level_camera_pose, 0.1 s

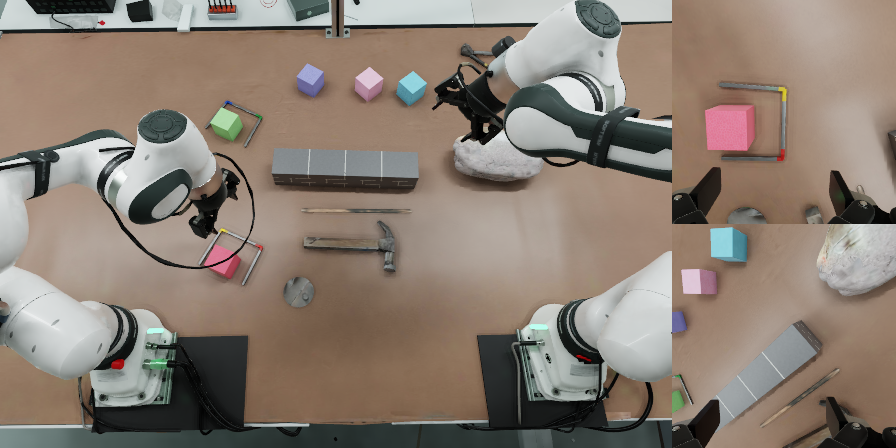R 238 731 501, -30 94 17, 67 34 -66, 89. L -265 858 340, -1 100 0, 41 1 91, 89. Camera 1037, -1 94 35, 100 1 0
R559683375470594517567534434089 L434714335499600500541501591089

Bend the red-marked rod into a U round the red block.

done
